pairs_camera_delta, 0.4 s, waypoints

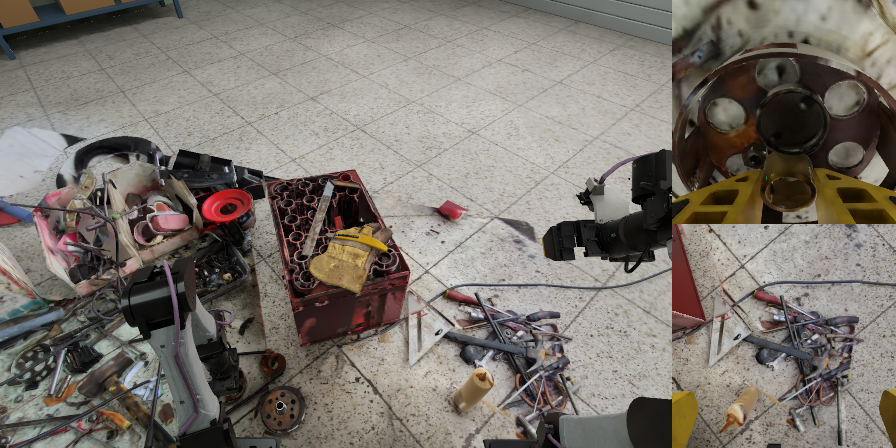R 443 44 650, 1 24 97, 100 -1 -1, 94. L -279 419 949, 2 69 73, -17 -71 68, 25. Camera 1007, -2 -67 -74

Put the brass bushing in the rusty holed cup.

R: position x=+0 y=+0 z=+0 grip=+1 | L: position x=+2 y=+0 z=+0 rotation rx=+0.2 ry=+0.5 rz=+0.3 grip=-25
